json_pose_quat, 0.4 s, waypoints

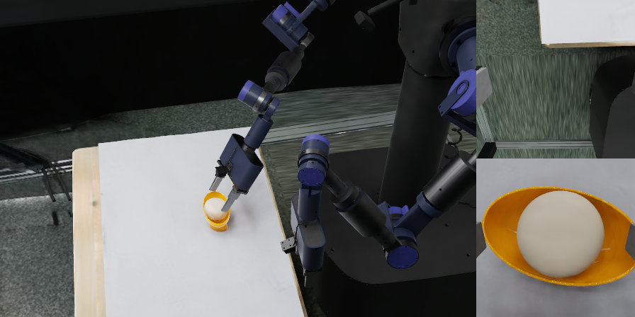R 560 100 91, 50 19 -84, 21 -97 -9, 87. L 412 478 224, -1 0 -100, -1 -100 0, 90. Camera 740 1512 1598, -12 -71 -69, -99 16 0
{"right": {"position": [0.560, 0.100, 0.091], "rotation": [0.075, -0.956, -0.091, -0.270], "gripper": 0.087}, "left": {"position": [0.412, 0.478, 0.224], "rotation": [0.001, 1.000, -0.004, -0.006], "gripper": 0.090}}

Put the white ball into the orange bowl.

{"right": {"position": [0.547, 0.095, 0.110], "rotation": [0.074, -0.956, -0.091, -0.270], "gripper": 0.090}}
